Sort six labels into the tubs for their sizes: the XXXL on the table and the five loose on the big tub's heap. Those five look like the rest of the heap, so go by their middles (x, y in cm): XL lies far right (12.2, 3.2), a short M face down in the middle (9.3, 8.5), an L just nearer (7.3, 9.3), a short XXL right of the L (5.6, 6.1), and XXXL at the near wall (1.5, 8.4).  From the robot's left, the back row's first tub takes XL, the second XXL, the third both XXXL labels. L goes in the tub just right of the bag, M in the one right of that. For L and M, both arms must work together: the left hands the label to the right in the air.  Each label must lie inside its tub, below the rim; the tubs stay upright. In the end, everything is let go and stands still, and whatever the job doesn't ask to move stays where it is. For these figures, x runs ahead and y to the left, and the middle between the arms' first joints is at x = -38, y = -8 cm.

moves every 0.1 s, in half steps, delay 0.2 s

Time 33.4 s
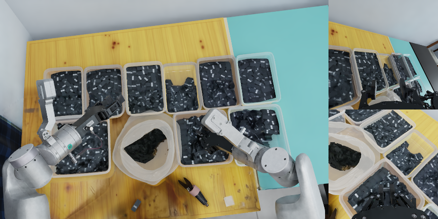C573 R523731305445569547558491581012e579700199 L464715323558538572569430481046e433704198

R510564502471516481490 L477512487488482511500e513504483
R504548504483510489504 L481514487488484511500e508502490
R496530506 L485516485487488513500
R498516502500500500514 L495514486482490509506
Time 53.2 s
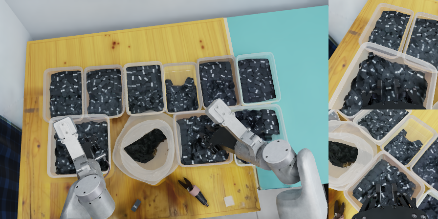C573 R525729304449575543564500577021e580700202 L438738301466571562588500548024e437706186

L500512502498498498505
L498514502498496500505
L500514504
L500514504498498498500
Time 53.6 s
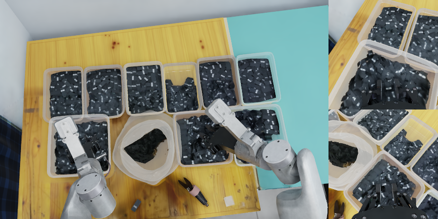C573 R525729304449575543564500577021e580700202 L438741301466572561587500549027e438706186

L502514504
L500514504
L500514502498498498500
L500510502
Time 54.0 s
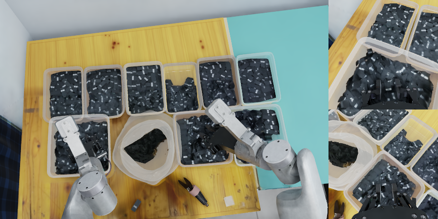C573 R525729304449575543564500577021e580700202 L438744302466573560587500550028e438706187

L500506502e486498509
L500506502e484498507
L496506502
L500508500
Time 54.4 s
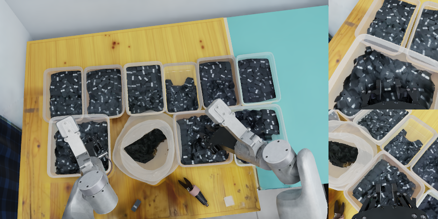C573 R525729304449575543564500577021e580700202 L438746302466574559586499551028e437706188

L500510500
L500510500
L500500500
L500500500
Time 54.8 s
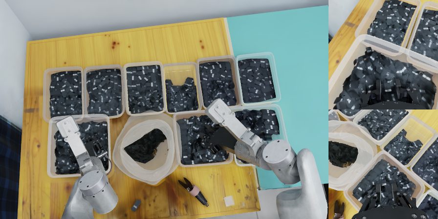C573 R525729304449575543564500577021e580700202 L438747302466573559586499551028e436706188

hold
hold
L500504500500500500490
L500504500500500500490
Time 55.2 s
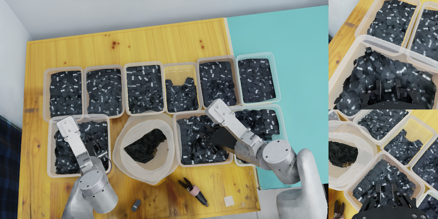C573 R525729304449575543564500577021e580700202 L438747302466573559586500551028e436706188

L500506502500500500482
L498506502500500500487
L498506500500500500493
hold
